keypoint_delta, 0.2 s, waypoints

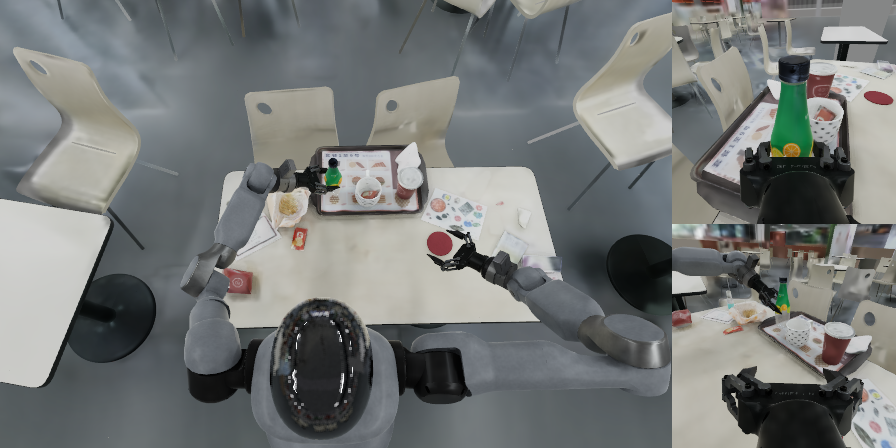R 322 1187 395, -67 47 58, 65 0 76, 101. L 5 1267 655, 80 53 29, 33 0 -94, 63. Camera 1363, 1 93 36, 100 -1 0

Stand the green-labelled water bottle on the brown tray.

R499499499498501500507502504 L501503500485500538512500462
